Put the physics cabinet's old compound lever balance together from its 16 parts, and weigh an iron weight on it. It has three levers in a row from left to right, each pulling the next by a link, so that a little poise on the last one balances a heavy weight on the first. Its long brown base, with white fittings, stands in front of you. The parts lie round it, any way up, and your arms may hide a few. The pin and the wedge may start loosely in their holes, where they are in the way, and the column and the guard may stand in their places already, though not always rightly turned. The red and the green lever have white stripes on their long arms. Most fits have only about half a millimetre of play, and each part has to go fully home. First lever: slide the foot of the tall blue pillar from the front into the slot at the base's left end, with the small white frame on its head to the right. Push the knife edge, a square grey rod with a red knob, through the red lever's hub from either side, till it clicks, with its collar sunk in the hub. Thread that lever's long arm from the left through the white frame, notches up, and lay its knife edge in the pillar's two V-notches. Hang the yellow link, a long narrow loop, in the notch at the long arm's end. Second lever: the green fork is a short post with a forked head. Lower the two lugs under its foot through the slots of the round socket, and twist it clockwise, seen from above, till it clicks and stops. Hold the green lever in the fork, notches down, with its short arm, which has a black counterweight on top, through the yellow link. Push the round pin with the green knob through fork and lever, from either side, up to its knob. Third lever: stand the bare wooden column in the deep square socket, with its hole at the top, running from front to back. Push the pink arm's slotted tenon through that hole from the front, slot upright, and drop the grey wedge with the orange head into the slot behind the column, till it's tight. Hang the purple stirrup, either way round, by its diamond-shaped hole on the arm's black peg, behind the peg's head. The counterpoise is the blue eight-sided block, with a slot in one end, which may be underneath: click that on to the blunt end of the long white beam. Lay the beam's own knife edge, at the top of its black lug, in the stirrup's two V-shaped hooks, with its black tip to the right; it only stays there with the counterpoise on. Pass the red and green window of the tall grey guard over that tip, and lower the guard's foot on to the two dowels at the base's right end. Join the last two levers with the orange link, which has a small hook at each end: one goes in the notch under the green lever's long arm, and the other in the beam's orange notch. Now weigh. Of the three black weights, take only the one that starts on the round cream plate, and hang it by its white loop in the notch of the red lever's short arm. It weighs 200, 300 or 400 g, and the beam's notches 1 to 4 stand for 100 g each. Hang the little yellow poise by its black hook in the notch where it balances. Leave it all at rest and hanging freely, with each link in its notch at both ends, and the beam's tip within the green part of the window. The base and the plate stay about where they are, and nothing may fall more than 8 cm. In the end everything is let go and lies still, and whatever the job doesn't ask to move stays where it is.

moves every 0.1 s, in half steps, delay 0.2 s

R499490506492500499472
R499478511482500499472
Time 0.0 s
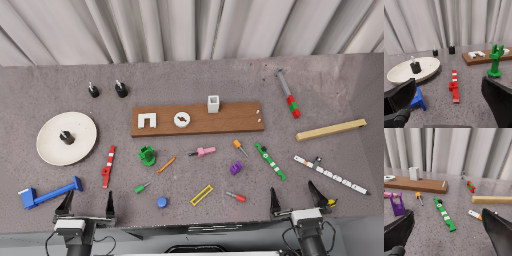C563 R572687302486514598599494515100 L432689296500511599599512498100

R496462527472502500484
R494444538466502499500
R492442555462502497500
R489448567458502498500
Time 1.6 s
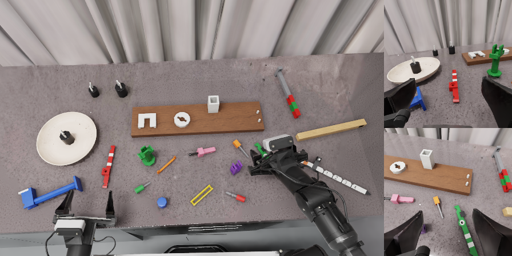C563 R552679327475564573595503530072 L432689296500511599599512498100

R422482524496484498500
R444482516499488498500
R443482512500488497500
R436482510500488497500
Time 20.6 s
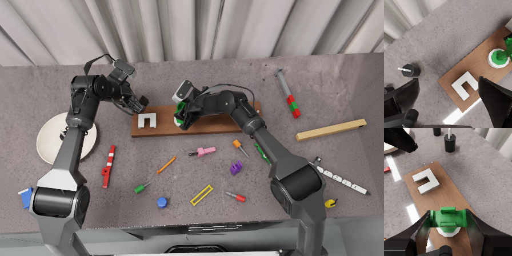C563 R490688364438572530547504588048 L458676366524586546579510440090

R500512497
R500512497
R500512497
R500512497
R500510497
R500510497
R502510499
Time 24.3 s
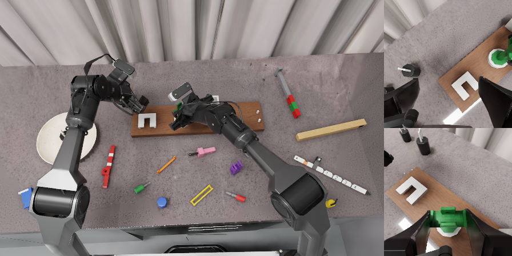C563 R491688365453572551576504565048 L458676366524586546579510440090

R504490505501544504490
R505492506501546504490
R505492506502546503490
R507492505502546503490
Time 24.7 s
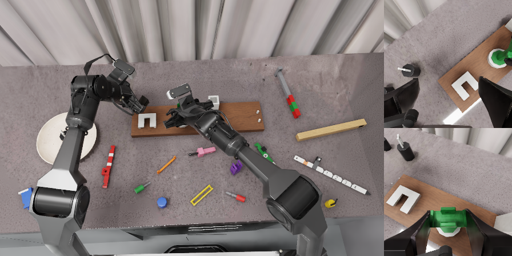C563 R492688365466572560589504545048 L458676366524586546579510440090

R507492505501546502490
R508492507501546502490
R509490505502548503490
R509492505502548503490
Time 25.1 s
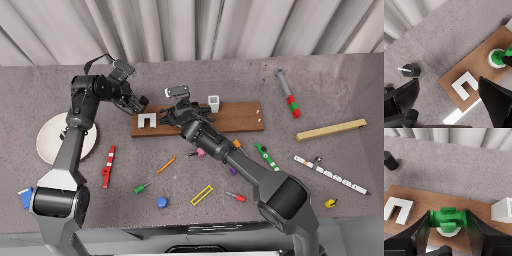C563 R493688365481573566597504523048 L458676366524586546579510440090

R508492504504534502490
R508490504504520502490
R505490503506510501490
R507490505504510502490
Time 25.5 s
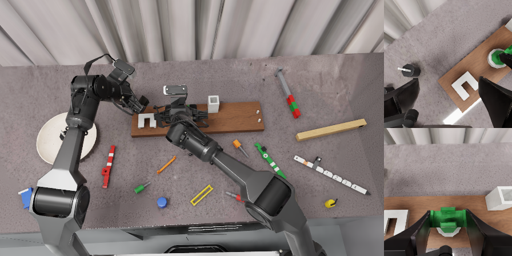C563 R493688365495573568600504504048 L458676366524586546579510440090

R507490505504510502490
R507490505505510503490
R507492505504508505490
R508492504504508505490
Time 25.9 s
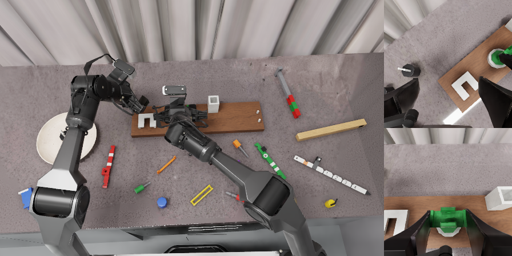C563 R493688365495573568600503503048 L458676366524586546579510440090

R507492505504508505490
R505492503504508505490
R505492503504508505490
R505492503504508505490
R505492503504508505490
R507490505504504505490
R508490507505500503490
R507490505505500503514
R505490503504500502514
R504490505504500502512
R502466509508498504500
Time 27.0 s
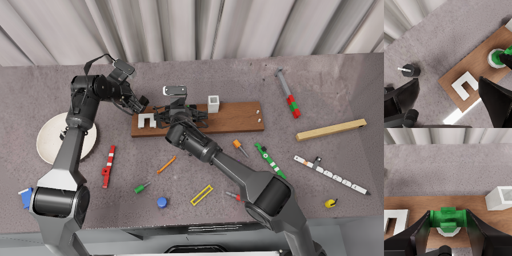C563 R493690364495574568600503503054 L458676366524586546579510440090

R502440512515498506500
R500438513515498506500
R500448513512498506500
R500466510508498504500
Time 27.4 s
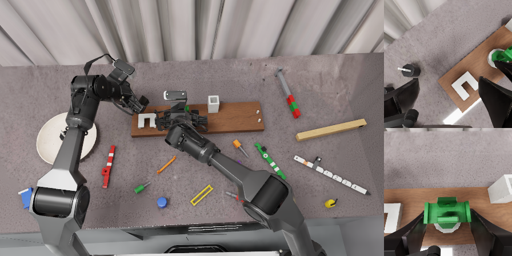C563 R494693363497575566600502502060 L458676366524586546579510440090

R499486506
R501496504
hold
hold
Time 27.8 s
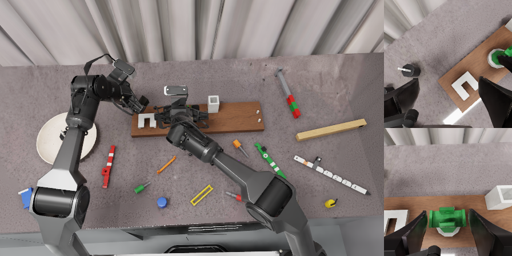C563 R493688365494572569600505503060 L458676366524586546579510440090

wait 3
R498498491 L492500493498492497460
R498494484 L486500488495484494460
R499482473 L474500477493472488466
R500472462 L464498467489464483486
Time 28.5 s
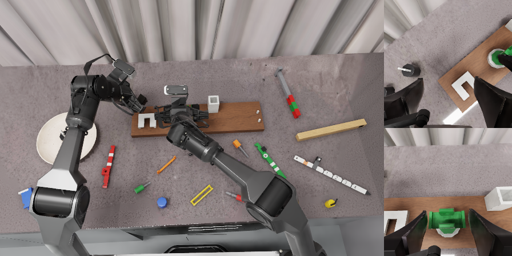C563 R494687365494572569600505503060 L457677366524586546580510441066

R503468452 L460496463489458480495
R505468448 L459494461490456477500
R506484462 L462498459490454477500
R504498476 L465500459490454477500
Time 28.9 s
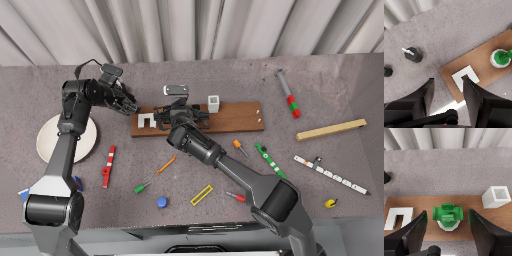C563 R493682361493571570600506504060 L452676362521587545590500457042

R503510488496502495500 L466504460490454477500
R505514491496502495500 L468506459489454476500
R505514491496502495500 L468508456487454477500
R504514492 L470510455487454477500
